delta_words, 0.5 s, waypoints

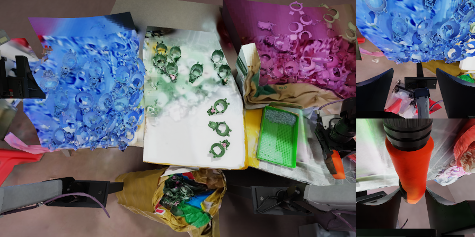R 607 637 74, 31 91 -27, 95 -31 4, 46. L -430 394 216, 0 90 44, 100 0 -1, 87. Camera 705, 0 94 34, 100 0 0

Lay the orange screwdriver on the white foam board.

R right 8 up 20 away 12 tipaway 3 ccw 2 tipright 2 close 26 L right 0 tipaway 0
